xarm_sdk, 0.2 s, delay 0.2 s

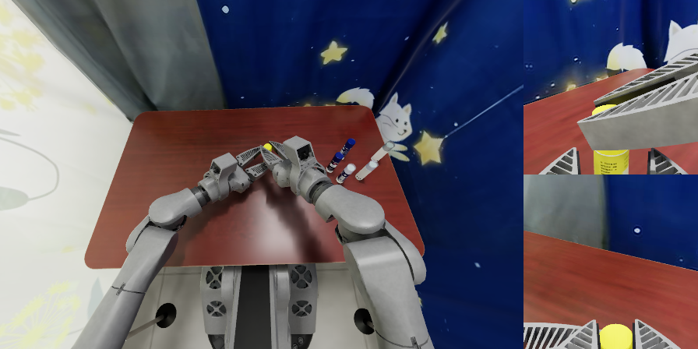R 445 -47 98, 78 44 -45, 48 -87 -1, 24. L 443 -47 56, 64 -72 -25, -75 -66 0, 50. Base. Camera 128 -35 563, 43 2 -90, -1 -100 -2
right.set_servo_cartesian([445.1, -46.5, 97.8, -178.7, -63.1, 27.9])
right.set_gripper_position(171)
left.set_servo_cartesian([443.4, -46.5, 56.4, -179.3, -75.4, -49.2])
left.set_gripper_position(357)
base.move(0.0, 0.0, 0.0)

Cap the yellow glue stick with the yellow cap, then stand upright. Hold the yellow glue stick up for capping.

right.set_servo_cartesian([445.6, -63.6, 105.0, -178.5, -62.8, 27.6])
right.set_gripper_position(0)
left.set_servo_cartesian([436.0, -40.1, 58.1, -178.3, -75.3, -50.3])
left.set_gripper_position(369)
base.move(-0.3, -0.1, 0.0)
